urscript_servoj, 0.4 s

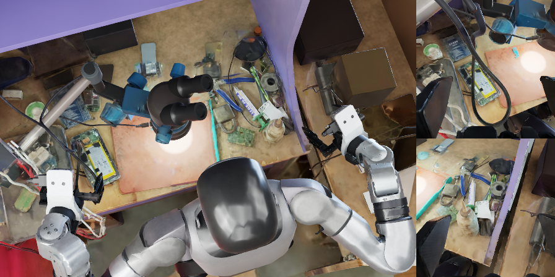R joints 58 -46 -67 -47 71 39 31, 162 -251 202, 78 31 -54, 35 -94 -2, 81. L joints 34 67 99 -35 -66 86 -52, 165 276 265, 75 -30 -59, -36 -93 1, 81. Camera -104 81 1288, 26 -7 -96, -27 -96 0
servoj([1.0118, -0.8021, -1.1672, -0.8162, 1.2439, 0.6734, 0.5458]) # right
rq_move(0) # right
servoj([0.5890, 1.1638, 1.7260, -0.6073, -1.1586, 1.4941, -0.9163]) # left
rq_move(0) # left

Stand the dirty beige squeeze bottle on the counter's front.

servoj([0.9211, -0.6122, -0.7088, -0.8620, 0.8228, 0.4896, 0.5349]) # right
